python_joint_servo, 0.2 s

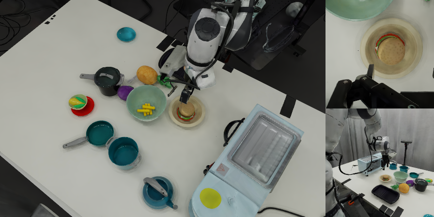R joints 4 29 18 -112 -16 139 -78, 582 218 158, 3 -3 -100, -94 -33 -2, 88. Camera 995 513 981, -31 -34 -89, -74 67 1
arm.servo_j([0.072, 0.498, 0.307, -1.948, -0.275, 2.427, -1.358])
arm.gripper.move(0.088)

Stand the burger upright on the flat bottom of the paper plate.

arm.servo_j([0.049, 0.500, 0.328, -1.939, -0.234, 2.404, -1.412])
